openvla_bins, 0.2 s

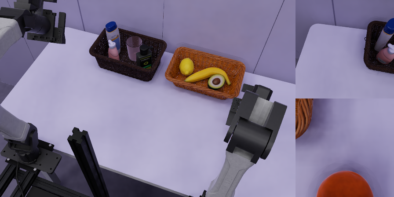R 343 107 1101, 18 7 98, 94 27 -20, 71. L -328 -202 1046, 13 -14 98, 98 15 -11, 72. Camera 982, -1 -59 -81

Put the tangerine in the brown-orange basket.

128 128 128 128 128 128 246 128 128 128 128 128 128 255
